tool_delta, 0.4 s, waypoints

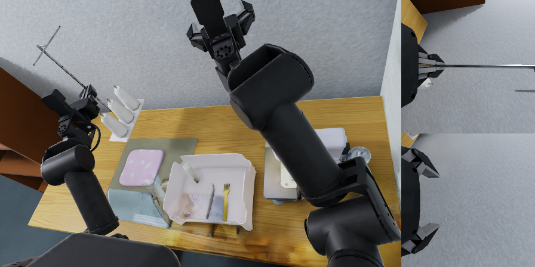R -109 352 585, -12 3 99, 99 0 12, 107. L -616 485 646, -9 7 99, 100 0 9, 7. Camera 823, -32 76 56, 92 39 0

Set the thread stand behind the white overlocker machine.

R500500500500500500500 L506658478473500502493
